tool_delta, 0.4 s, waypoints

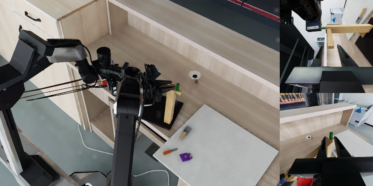R 120 808 747, 93 14 34, 34 0 -94, 23. L 3 853 822, 93 0 -36, 0 100 0, 40. Camera 1073, 0 75 66, 100 0 0

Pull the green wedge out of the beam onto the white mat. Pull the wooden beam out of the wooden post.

R496505520499500500501 L502499540500500500501
